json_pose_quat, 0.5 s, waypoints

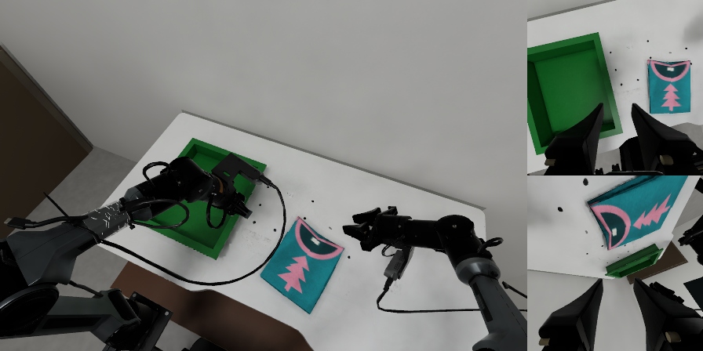R 393 -117 173, 7 73 -68, -88 37 30, 47. L 328 188 203, 34 -10 -93, -27 -96 0, 44. Camera 84 0 788, 49 21 -84, 38 -92 0
{"right": {"position": [0.393, -0.117, 0.173], "rotation": [0.234, -0.459, 0.793, 0.325], "gripper": 0.047}, "left": {"position": [0.328, 0.188, 0.203], "rotation": [0.027, 0.974, -0.136, 0.179], "gripper": 0.044}}

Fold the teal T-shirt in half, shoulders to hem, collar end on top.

{"right": {"position": [0.376, -0.152, 0.203], "rotation": [0.247, -0.449, 0.807, 0.294], "gripper": 0.050}, "left": {"position": [0.328, 0.187, 0.203]}}
